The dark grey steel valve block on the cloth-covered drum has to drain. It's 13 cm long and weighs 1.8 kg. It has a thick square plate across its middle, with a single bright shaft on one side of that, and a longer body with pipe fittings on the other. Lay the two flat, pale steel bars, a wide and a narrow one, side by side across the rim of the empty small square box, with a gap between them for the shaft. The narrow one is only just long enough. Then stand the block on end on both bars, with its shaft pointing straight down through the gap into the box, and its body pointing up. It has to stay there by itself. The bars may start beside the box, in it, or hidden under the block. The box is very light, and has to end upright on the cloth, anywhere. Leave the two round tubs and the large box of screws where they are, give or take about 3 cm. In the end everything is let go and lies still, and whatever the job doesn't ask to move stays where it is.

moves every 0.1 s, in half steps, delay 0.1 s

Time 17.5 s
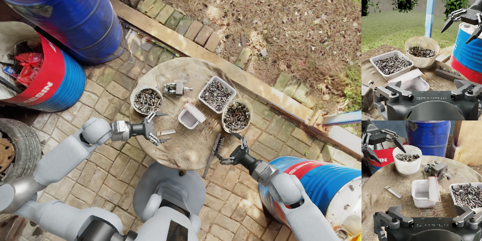C586 R536714245442563552567500574101e614628132 L495718255589545505512488401102e355676198

L566558421494524516500e535416603
L539566430496518522500e540406590
L509574444497512527500e545398576
L485576459498508528500e547392562
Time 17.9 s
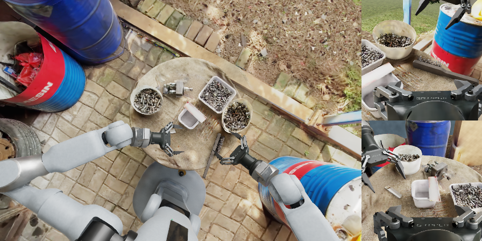C586 R536714245442563552567500574101e614628132 L505731241582557492501485401102e362658216

L456578480500502532500e551382547
L437572498503496532500e551386530
L424562515506492533500e548396515
L415552526508488531500e545404505
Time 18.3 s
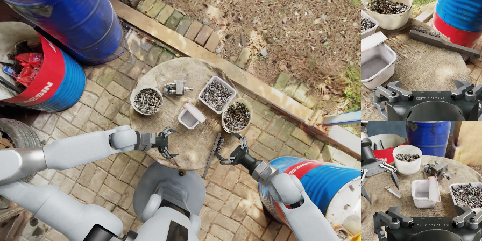C586 R536714245442563552567500574101e614628132 L493746240566575495506488401102e372636224

L413540533507486527500e543412494
L412528536507486524500e538422488
L418518537508486521500e533434484
L433510531507488517500e527448486
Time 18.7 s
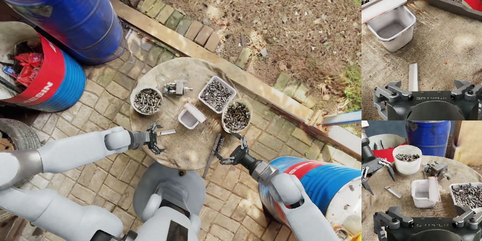C586 R536714245442563552567500574101e614628132 L476752248552585506518496402102e380620223

L450506523507492513500e519464489
L470502514505496507500e511478492
L489500505e505490497
hold
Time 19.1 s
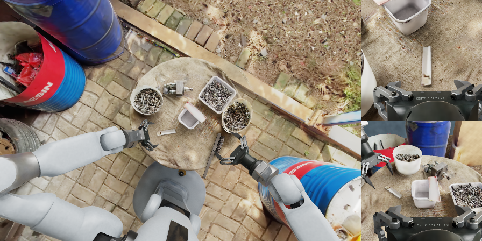C586 R536714245442563552567500574101e614628132 L469753251547588510522500402102e383614222

hold
hold
hold
L508506501500502500484
L517512503500504500484
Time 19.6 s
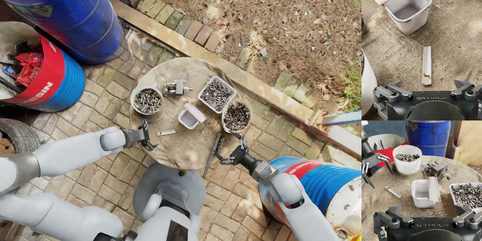C586 R536714245442563552567500574101e614628132 L470753251547588510521500402098e383615223

L521516505501504502473
L522516506501504502481
L522516506498504501475
L520518508498504501483
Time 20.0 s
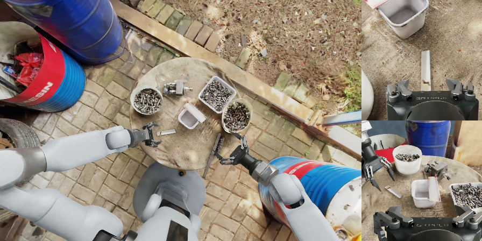C586 R536714245442563552567500574101e614628132 L474757252546588509518500402068e385618227

L517516507500502500481
L518516504500500500488
L518516504500500500484
L516516506500500500489
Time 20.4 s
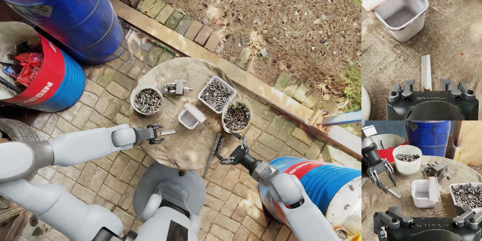C586 R536714245442563552567500574101e614628132 L478759252547588508517500401047e388621231

L508510504500500500462
L502504503500500500467
L500500503500500500478
L498500501500500500486
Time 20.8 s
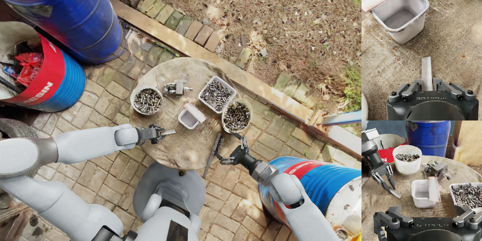C586 R536714245442563552567500574101e614628132 L479761253547588508517500401023e389623233

L498500501500500500486
L498500501500500500486
L502480503
L505460504500504500490
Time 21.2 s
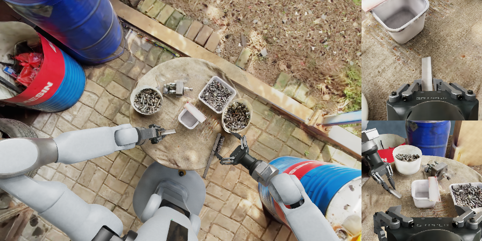C586 R536714245442563552567500574101e614628132 L479760253547588508517500402023e389621232

L521438509500516500490
L532426514500524500490
L538418529504526499490
L537420530504524499490
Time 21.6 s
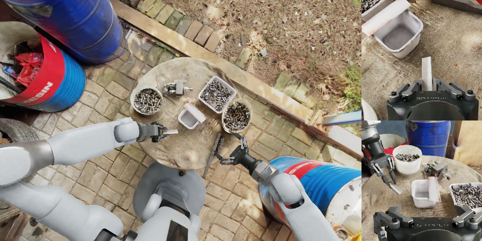C586 R536714245442563552567500574101e614628132 L484746254547588500502499400023e391614229

L529436523502520499490
L522450521502516499490
L512472513502508499490
L507488510
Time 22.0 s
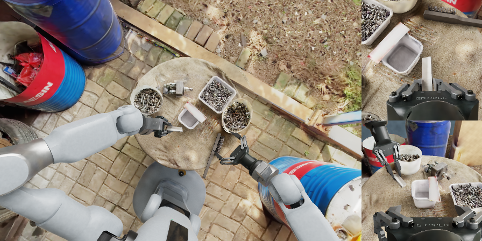C586 R536714245442563552567500574101e614628132 L489736258548588495491500400023e395609227

hold
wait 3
L510496507502506499490e513498508
L533494528502524496490e544496527
L553494546504546495490e583502551
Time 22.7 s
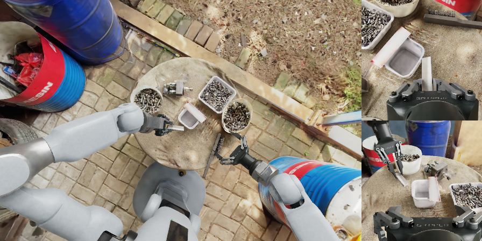C586 R536714245442563552567500574101e614628132 L492735258548587491483500402023e400609230

L563502553503562498490e608514565
L561510540501568502490e615528568
L547516525501560504490e600534557
L529514516501540502490e564528535
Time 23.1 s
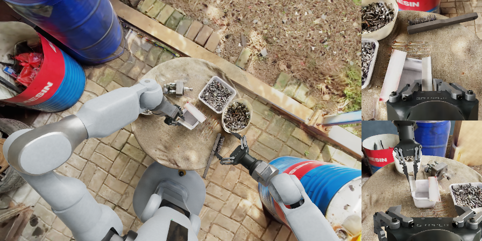C586 R536714245442563552567500574101e614628132 L503737264539587470440500420023e417612241

L514506512500516500490e528514515
L503502508
hold
hold
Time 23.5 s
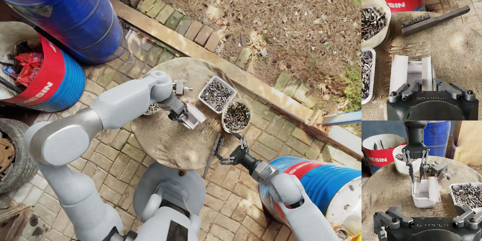C586 R536714245442563552567500574101e614628132 L504738265537587468434500425023e424615244

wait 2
L499510498
L497518500
L497516500
L497514500500500503490
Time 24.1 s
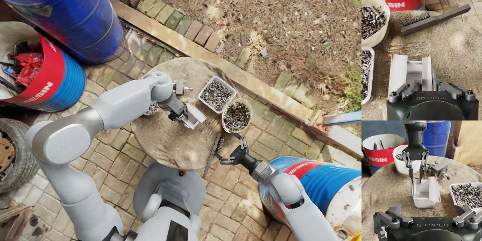C586 R536714245442563552567500574101e614628132 L504740265537587467434499425023e424616245

L497512502
L497514502
L497512502
L497508502
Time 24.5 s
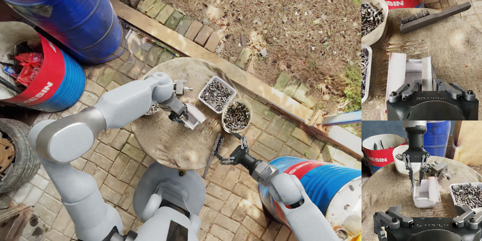C586 R536714245442563552567500574101e614628132 L504742265536587467434499425023e425617245

L497508502
L498510501
L498508501
L497504502500500500514
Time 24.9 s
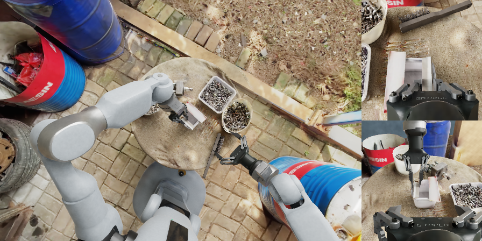C586 R536714245442563552567500574101e614628132 L504743265536587467434499425023e425617246

L497504502500500500511
L497504502500500500509
L497502502
hold
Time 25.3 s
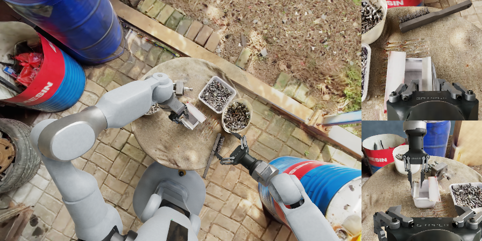C586 R536714245442563552567500574101e614628132 L504743265536587467434499425033e425617246

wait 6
L499478506500496500500
L500454510500494500500
L497434534503482500518
L494430553503472500518
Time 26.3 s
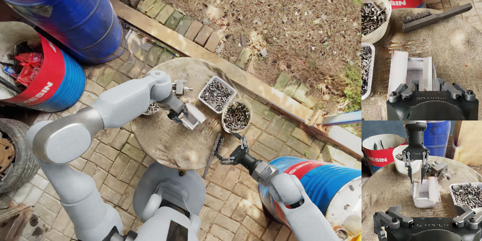C586 R536714245442563552567500574101e614628132 L503736268537588470439499421038e423615244

L489454564503468500526
L490478571504466502518
L488496573504464502524
L489500574506464501517
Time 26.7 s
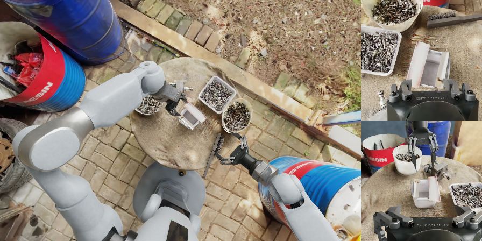C586 R536714245442563552567500574101e614628132 L501731282542589481460500408068e419613242

L488504573504464499524
L488506573503464500516
L493506545501478502510
L494512536503486500512
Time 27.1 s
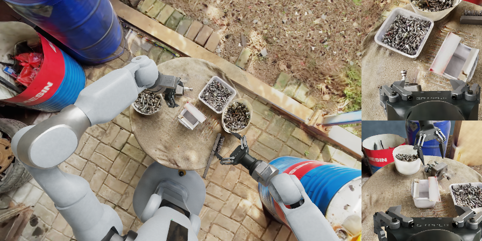C586 R536714245442563552567500574101e614628132 L499732295545589493482502402091e418614242

L496518542503484500510
L493522542500484500507
L496516535500486500500
L499508523502490499500
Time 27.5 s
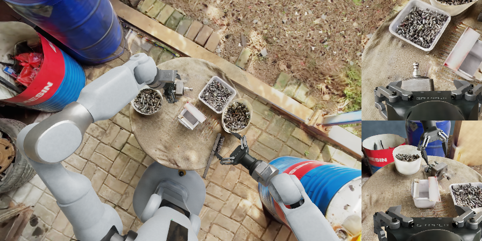C586 R536714245442563552567500574101e614628132 L497736303545590499492503400100e419617244

L502506516
L501510512500496500500
L501510512
L503508510
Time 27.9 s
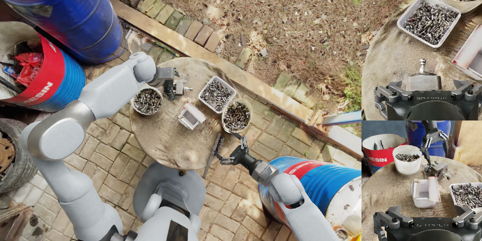C586 R536714245442563552567500574101e614628132 L496738306545590501495504400100e420619245

L504506509
L505504507500498500500
L506502505
L505504507
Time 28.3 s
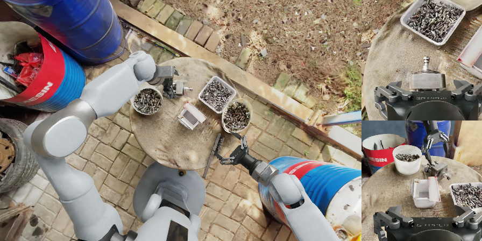C586 R536714245442563552567500574101e614628132 L496740308544590502497504400100e420620246

L503504505500498500500
L504500502
L506498498
L506498498
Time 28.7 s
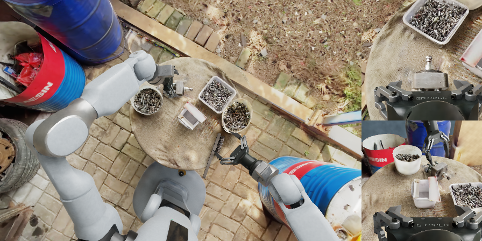C586 R536714245442563552567500574101e614628132 L496740309544590502498504400100e421620247

L506498498
L506498498
L504500499
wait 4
L500510497
L500520497499502498500
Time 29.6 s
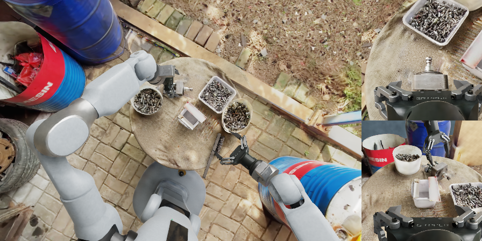C586 R536714245442563552567500574101e614628132 L497741309544590503498504400100e421621247

L499526496
L499526498497502500500
L498524501
L497526500
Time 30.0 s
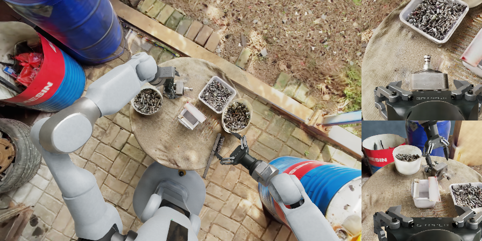C586 R536714245442563552567500574101e614628132 L496746308545589500496502400100e422624249

L499526498499502498500
L499526498
L497526500
L500524500
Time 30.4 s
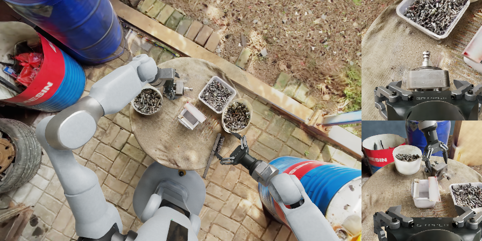C586 R536714245442563552567500574101e614628132 L497751308545589499496502400100e423627250

L498526501
L498526501
L498526501
L501524502
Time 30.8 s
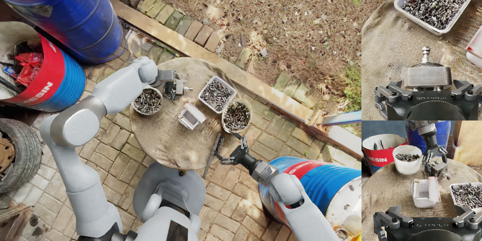C586 R536714245442563552567500574101e614628132 L496756308545589499496501400100e424630252

L501514502498500501465
L501504502500502500465
L501498502500500500474
L500500500500500500486
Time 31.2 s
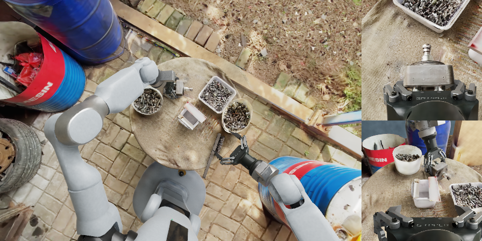C586 R536714245442563552567500574101e614628132 L496758308545589499495501400080e425631252

L500500500500500500486
L500500500500500500486
L500496500
L500492500
L500488500
L501484502
L502482503
L503478505
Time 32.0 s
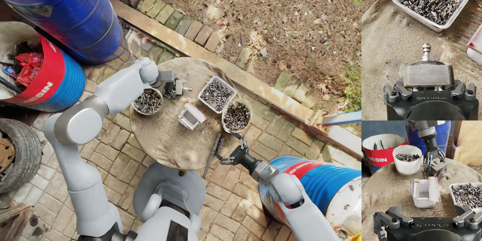C586 R536714245442563552567500574101e614628132 L495758307544590498496500400080e425631252

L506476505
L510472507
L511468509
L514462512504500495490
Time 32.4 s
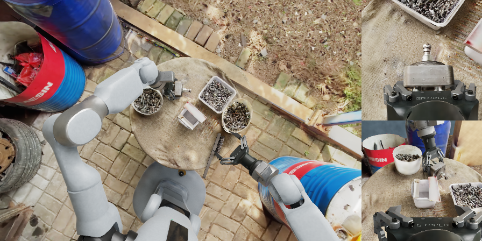C586 R536714245442563552567500574101e614628132 L494758306543590497495499400080e424629251

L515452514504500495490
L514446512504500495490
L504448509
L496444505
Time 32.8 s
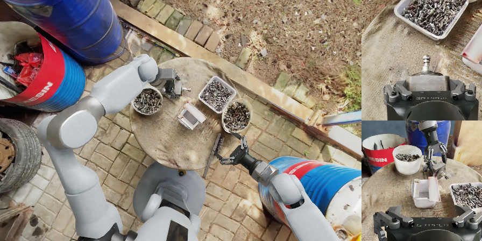C586 R536714245442563552567500574101e614628132 L497748307545589498495501400080e423625249

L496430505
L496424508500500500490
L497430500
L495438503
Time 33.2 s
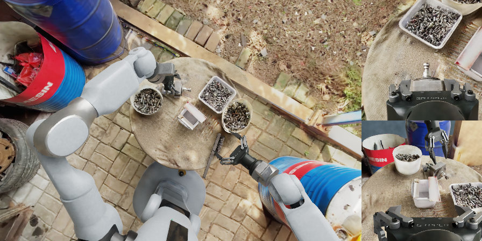C586 R536714245442563552567500574101e614628132 L497734308545589498495500400066e421620246

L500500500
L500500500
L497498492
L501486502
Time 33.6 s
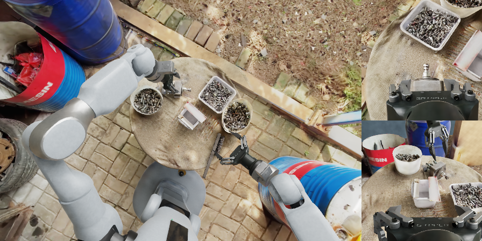C586 R536714245442563552567500574101e614628132 L497731308545589498495501400066e420618245

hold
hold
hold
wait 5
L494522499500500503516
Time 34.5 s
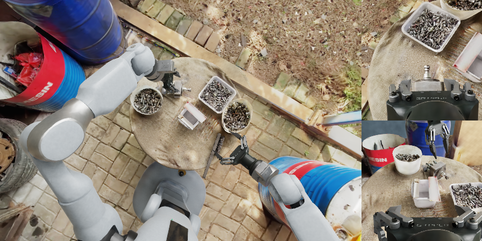C586 R536714245442563552567500574101e614628132 L497731308545589498495501400066e421618245

L492544499500500507516
L486560498501502509529
L486560498501502509521
L490552500499500506516
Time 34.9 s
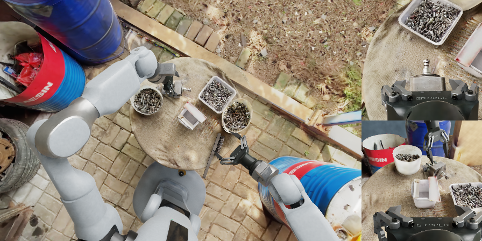C586 R536714245442563552567500574101e614628132 L495741307540591498494501400095e423620247

L497544500500500503506
L499534506
L501532502
L502532503
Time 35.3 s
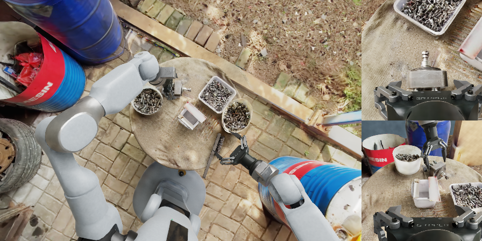C586 R536714245442563552567500574101e614628132 L494749307539592498494500400100e425624249

L502532503
L502528503
L504526502
L504526502
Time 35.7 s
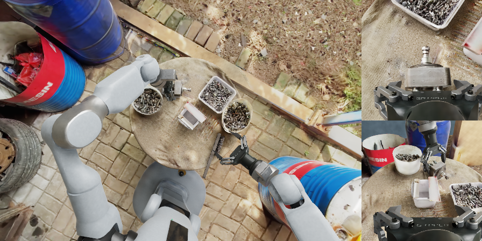C586 R536714245442563552567500574101e614628132 L494755307539592498494500400100e426628251

L502524503
L502516503
L502506503502500499460
L504500502502500499460
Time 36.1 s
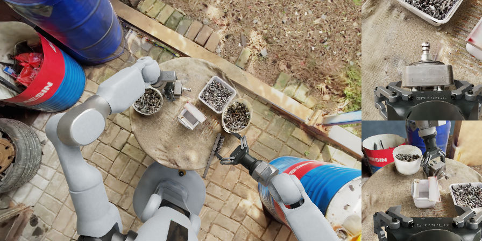C586 R536714245442563552567500574101e614628132 L494759307539592498494500400091e427630252

L504500502502500499466
L503500500500500500478
L503500500499500498478
L503500500499500498478
